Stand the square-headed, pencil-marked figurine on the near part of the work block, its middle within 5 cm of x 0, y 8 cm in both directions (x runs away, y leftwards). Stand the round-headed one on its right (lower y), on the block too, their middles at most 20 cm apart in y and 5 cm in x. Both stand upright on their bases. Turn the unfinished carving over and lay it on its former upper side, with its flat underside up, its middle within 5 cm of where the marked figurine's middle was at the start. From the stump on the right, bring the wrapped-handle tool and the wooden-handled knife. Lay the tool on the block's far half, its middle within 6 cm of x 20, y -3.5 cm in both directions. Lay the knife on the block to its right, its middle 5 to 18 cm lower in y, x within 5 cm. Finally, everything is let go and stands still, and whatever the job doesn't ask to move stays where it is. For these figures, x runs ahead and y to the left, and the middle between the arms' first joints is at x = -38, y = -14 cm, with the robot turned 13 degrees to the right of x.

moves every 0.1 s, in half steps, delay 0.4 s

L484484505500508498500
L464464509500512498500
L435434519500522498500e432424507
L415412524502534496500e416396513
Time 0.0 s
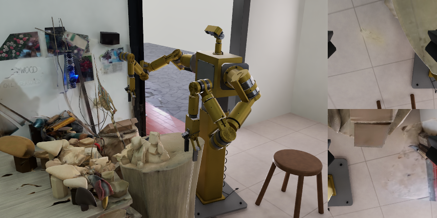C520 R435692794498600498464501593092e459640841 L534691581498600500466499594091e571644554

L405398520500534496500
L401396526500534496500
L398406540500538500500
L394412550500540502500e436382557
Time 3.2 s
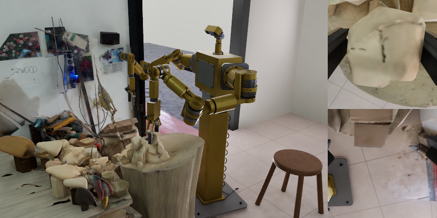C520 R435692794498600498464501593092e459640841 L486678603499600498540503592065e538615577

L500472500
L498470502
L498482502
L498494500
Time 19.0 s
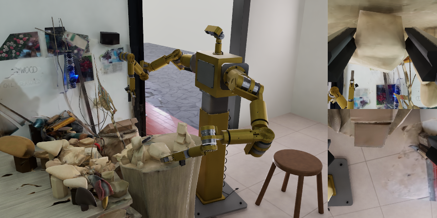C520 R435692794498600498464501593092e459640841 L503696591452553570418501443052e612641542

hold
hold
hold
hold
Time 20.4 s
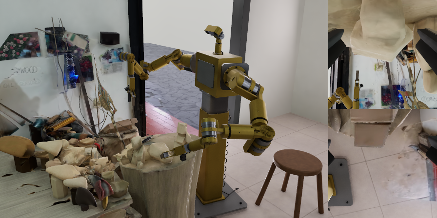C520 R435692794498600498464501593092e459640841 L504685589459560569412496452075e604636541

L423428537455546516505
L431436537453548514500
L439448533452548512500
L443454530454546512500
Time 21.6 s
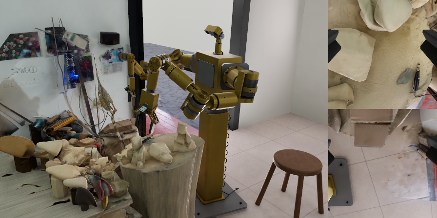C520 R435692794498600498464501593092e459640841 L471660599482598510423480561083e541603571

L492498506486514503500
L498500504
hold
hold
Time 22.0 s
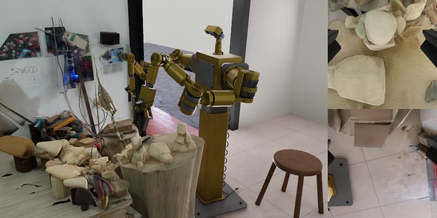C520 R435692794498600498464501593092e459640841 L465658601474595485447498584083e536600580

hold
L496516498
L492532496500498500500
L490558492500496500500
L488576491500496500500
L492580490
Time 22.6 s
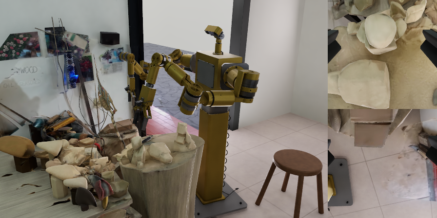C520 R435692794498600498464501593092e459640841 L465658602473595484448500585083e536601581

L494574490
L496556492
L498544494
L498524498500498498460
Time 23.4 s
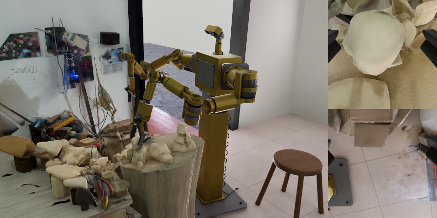C520 R435692794498600498464501593092e459640841 L461680600473595483446500584079e537612579

L500500500500500500460
L500500500500500500460
L504482496
L510466492
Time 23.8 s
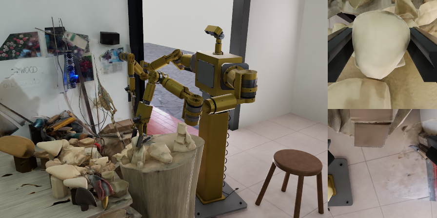C520 R435692794498600498464501593092e459640841 L461681600474595483446500584054e537613579

L510454490
L506448490
L502466494
L498488498
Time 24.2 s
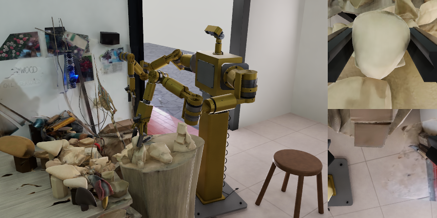C520 R435692794498600498464501593092e459640841 L462678599474595483446501584054e537611579

hold
hold
hold
L496480512
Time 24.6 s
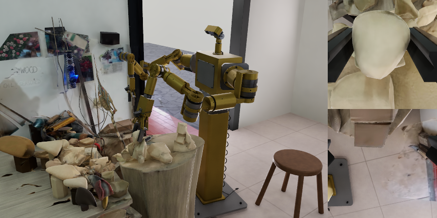C520 R435692794498600498464501593092e459640841 L462672598474595483446500584054e537607578

L493460526
L489444563
L490438594498498502490
L499460620
L508484634498498502490
L527502631498498502490
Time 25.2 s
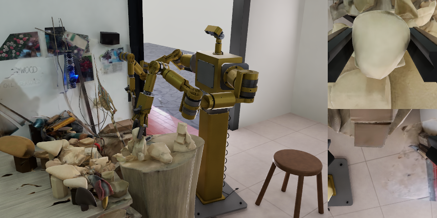C520 R435692794498600498464501593092e459640841 L462665603474595483445501584054e534603584

L541506628498498502490
L565514615498498500490
L584520603
L598526584498500502490
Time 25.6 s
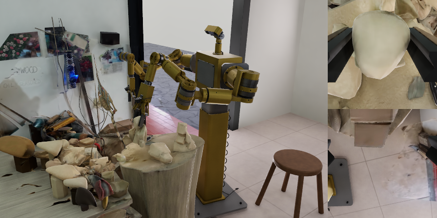C520 R435692794498600498464501593092e459640841 L463660628473594481442500581054e529599600

L605530574e498542542
L609532568498502500490e498540548
L611532569
L607530566500500500490
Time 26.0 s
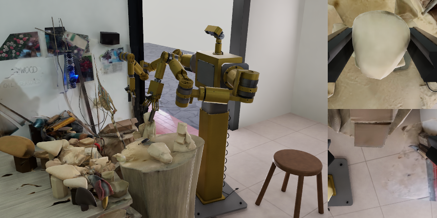C520 R435692794498600498464501593092e459640841 L477663646473594479439501579054e528601611

L605532564
L568538541e503498532
L533546521e500492506
L504530498
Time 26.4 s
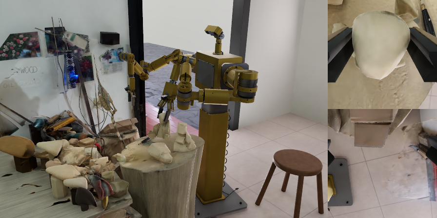C520 R435692794498600498464501593092e459640841 L499669659473593477437501578054e527607620

L502522498
L500510500
Le500492502
hold
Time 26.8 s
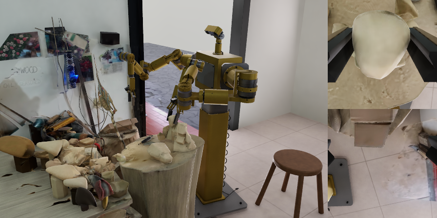C520 R435692794498600498464501593092e459640841 L512677667473594478438501579054e528609626

hold
hold
hold
L500500500498500500530
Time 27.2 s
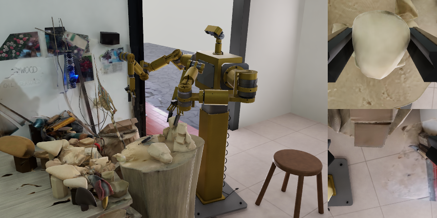C520 R435692794498600498464501593092e459640841 L512679667473594478439501579054e528610626

L500500500498500500530
L500500500500498500527
L500500500500500500511
hold
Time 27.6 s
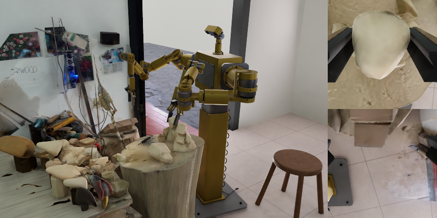C520 R435692794498600498464501593092e459640841 L512679667473594478438501579054e528610625

hold
hold
hold
hold
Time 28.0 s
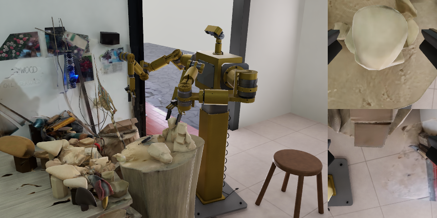C520 R435692794498600498464501593092e459640841 L512679667473594477438501578081e528609626

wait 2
R493510482498500506495 L500480500
R485518467496500510495 L500460500
R475536439495500516487 L491430486502502498500
R467548417493502524491e513526483 L483410469504502496500
R468554405491500526485e517532481 L463430433508504494500e498446410
R464556407491500528491 L450460406512506490500e503472376
R468556405491500526485 L447472384511504488500
R472556405491498524491 L453478384511504488500
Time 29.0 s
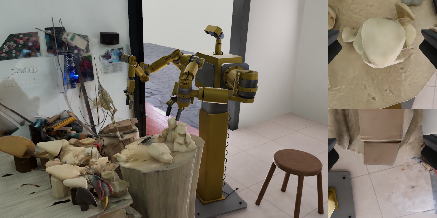C520 R429698782484599494467500594078e462645837 L511666664475594478439502579081e528603620

R481544427493500518490 L467484381509504488500
R492532450496500512500 L481490377509506488500
R497516474 L499496376508508492500
R504506492 L509500374506506494500
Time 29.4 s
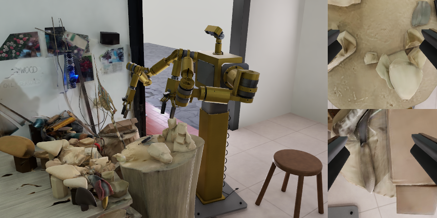C520 R420707765466593489467499595063e465652833 L502660646481597485445502584081e529599602

Re494492506 L515504375504508494500
Re492490508 L521506377504506492500
L521506381504506494500
L519504383504506494500
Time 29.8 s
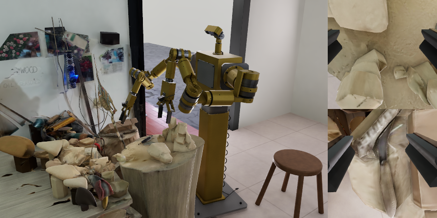C520 R418712756459590486467500594056e469657828 L500658619488599492453501588081e537602579

L516504411504504496500e550498444
L513502437504502496500e538494460
L507500466
L502500490
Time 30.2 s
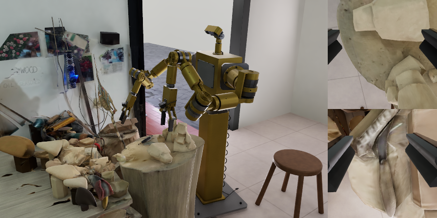C520 R418712756459590486467499595056e469656829 L503659598492600495460501592081e545605565

hold
hold
R512516507498498500500
R527532515498494502500
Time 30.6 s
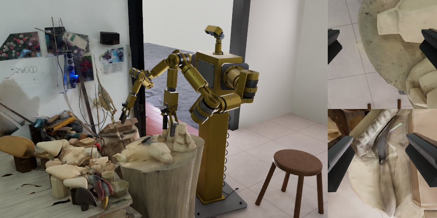C520 R418712756459590486467499595056e469656829 L505659587495600498461500592081e552605558

R551564534500490504492
R568584543500488504492
R554588538498492508494
R527580525497496514500e545520568
R517558513498498508500e524506539
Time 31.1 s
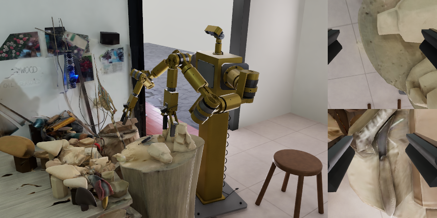C520 R422716758458589483465501594055e471658834 L505659587495600498461500592081e552605558

R512538509
R502516504500500500460
R502506502500500498460
R500500500500500500465
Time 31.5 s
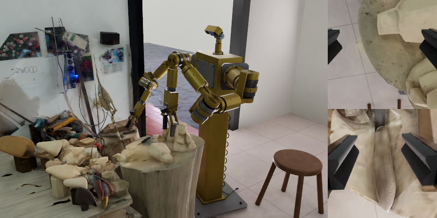C520 R431733763452585479460500592048e480663848 L505659587495600498461500592081e552605558

R500500500500500500478
R502500500500500500478
R500500500500500500478
R500486498
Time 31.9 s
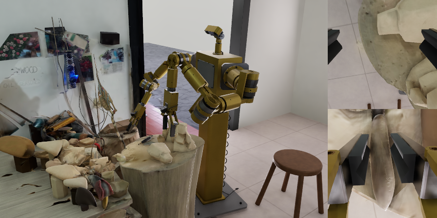C520 R430735763452585479460500592024e481664850 L505659587495600498461500592081e552605558

R500470500502500496490
R498460500504500492490
R494454498504500490490
R494470494e469472487
R494488496e482482497
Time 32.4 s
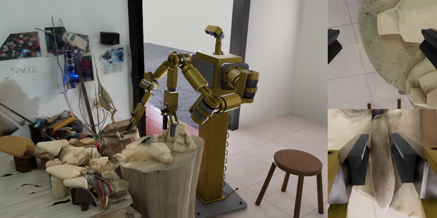C520 R431734763453586480460500592024e480663849 L505659587495600498461500592081e552605558

hold
hold
hold
hold
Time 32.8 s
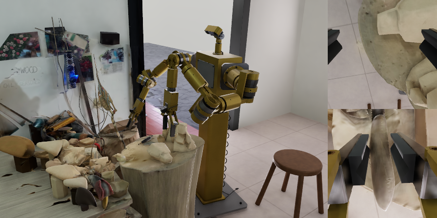C520 R431727763458589481460501592024e475659847 L505659587495600498461500592081e552605558

R510482492502500498490
R521464481504500494490
R536432458502498490490
R550408448504498488490
R551392438504498488490e453452390
R555388432502496488490e457440384
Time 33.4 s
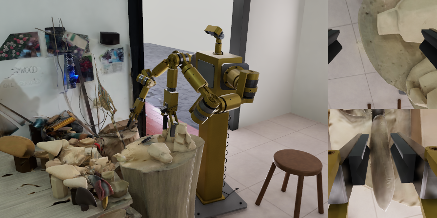C520 R432725764459590483461499592024e473657844 L505659587495600498461500592081e552605558

R551386434504496490490
R555388436504498488490
R561398423502494490490
R562410413500490494490e496424396
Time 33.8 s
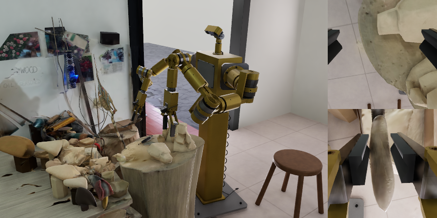C520 R443708755468594487460499592024e466651826 L505659587495600498461500592081e552605558

R564436397494486500490e506434410
R555456388492482508490
R557484382491478514490
R557498378489476516490
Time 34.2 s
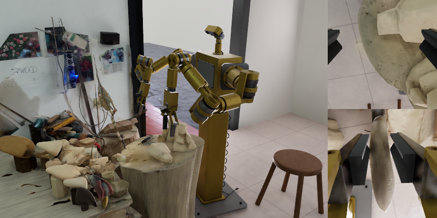C520 R455688743477597490458500591023e463639802 L505659587495600498461500592081e552605558

R557508380489476516490
R557510380487478517490
R547514380487478515490
R535520378489478512490
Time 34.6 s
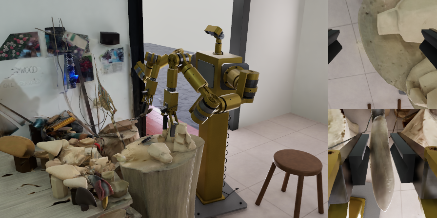C520 R466681720472594481447502585023e467631785 L505659587495600498461500592081e552605558

R511530379488482508490
R493536382488484504490
R470544393490488498490
R454548398492490494490
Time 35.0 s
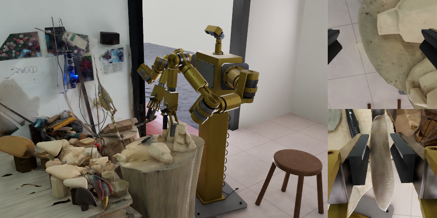C520 R475683694465588467434502575023e476633775 L505659587495600498461500592081e552605558

R444550402492494492490
R442550402492494492490
R446550408492492492490
R448548410494494492490
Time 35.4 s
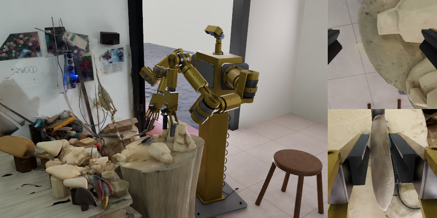C520 R470691666469583454425508565023e482635770 L505659587495600498461500592081e552605558

R470546443496498494490
R497542472
R502534492
R504522498
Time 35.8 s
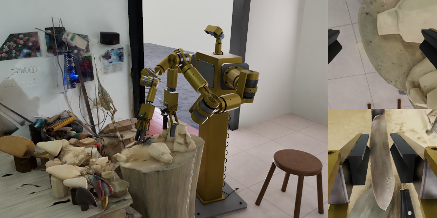C520 R458701648474581448422514560023e486634766 L505659587495600498461500592081e552605558

R502510500
R502504500
hold
hold
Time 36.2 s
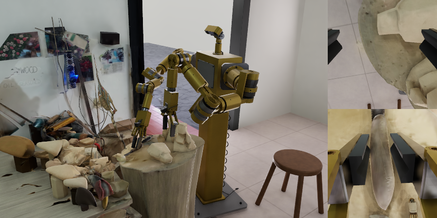C520 R456708643476581447422517560023e490630761 L505659587495600498461500592081e552605558

hold
hold
R500500500500500500517
R500500500500498500517
R500500500500500500515
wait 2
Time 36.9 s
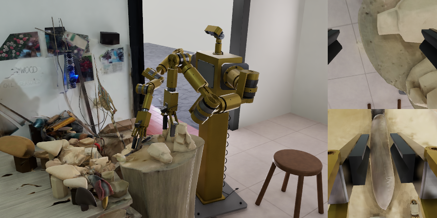C520 R456709642476581447422517560023e491630760 L505659587495600498461500592081e552605558

hold
hold
hold
hold
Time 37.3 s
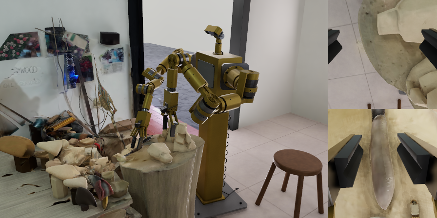C520 R456708642476581446422517560038e490631761 L505659587495600498461500592081e552605558

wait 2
R504478506
R506456512
R498444548500504502500
R489442583504510502500
R475468611506514504505
R471488621506518502505
R469502631508518502506
R469502631508520502500
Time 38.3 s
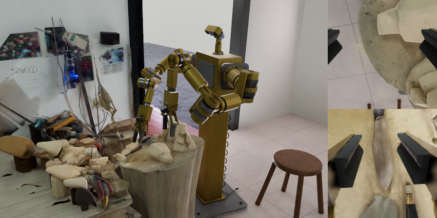C520 R457698652475582449424516563038e484633768 L505659587495600498461500592081e552605558

R469500631508520502505
R471500629508520502500
R471498629508520502505
R473498629510518502500
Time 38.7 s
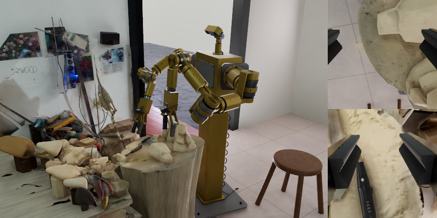C520 R453696674469584456432513572044e474638780 L505659587495600498461500592081e552605558

R469502629508520502505
R467504627506524504500
R455512626506530508505e488516561
R449520620504534510500
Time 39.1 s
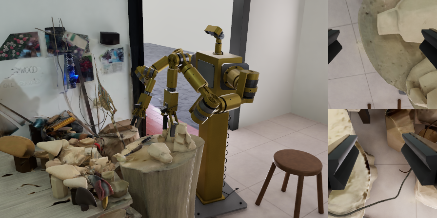C520 R449696701463586466444508582048e467640793 L505659587495600498461500592081e552605558

R438536609502542512500
R426548597501548516500
R419560579499552522500
R415568566497554524500
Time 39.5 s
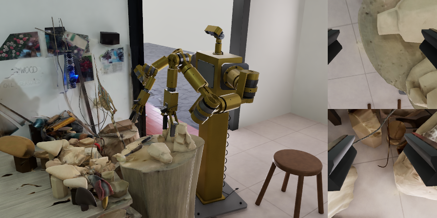C520 R440698730453586480464502593054e464643806 L505659587495600498461500592081e552605558

R418574553497554524500
R420574549497552524500
R443558534497540516500
R463542524498528510500
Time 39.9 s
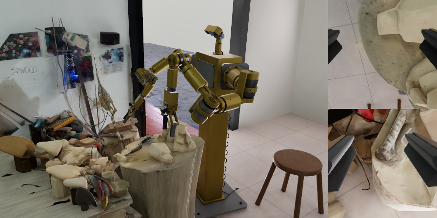C520 R421708747435576500503502600054e468650810 L505659587495600498461500592081e552605558

R484522509498514506500
R500508500
hold
hold
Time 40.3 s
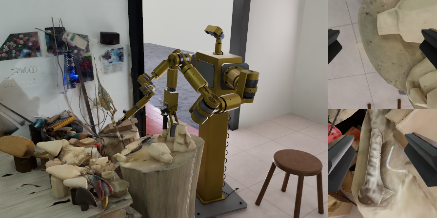C520 R408719755429568519531507595054e474657805 L505659587495600498461500592081e552605558

hold
R504520488500498500496
R509540476
R513560475502500498493
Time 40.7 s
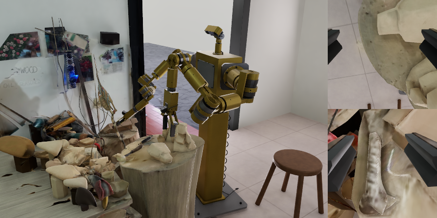C520 R406721756428566521535508594054e476658803 L505659587495600498461500592081e552605558

R511570476
R509554488
R508534496
R502516500500498500460
R502506500500498500460
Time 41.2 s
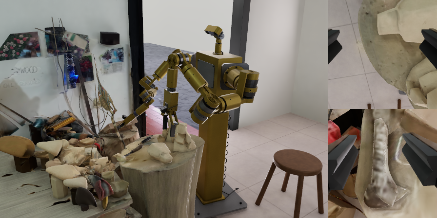C520 R407730751428566521534508594048e479660799 L505659587495600498461500592081e552605558

R502500500500500500466
R500500500500500500479
R500500500500500500479
R500500502500500500479
